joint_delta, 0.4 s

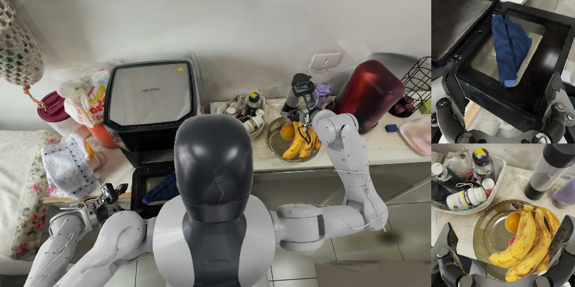R joints -60 -23 103 -123 -15 13 80, 451 -344 290, 78 20 -60, 27 -96 1, 121. L joints -3 48 30 -128 69 -50 39, 185 300 132, 50 -80 -32, -86 -51 -6, 102. Camera -148 -6 1106, 49 -2 -87, -6 -100 -1

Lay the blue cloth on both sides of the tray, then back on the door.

L519489470531514477566518
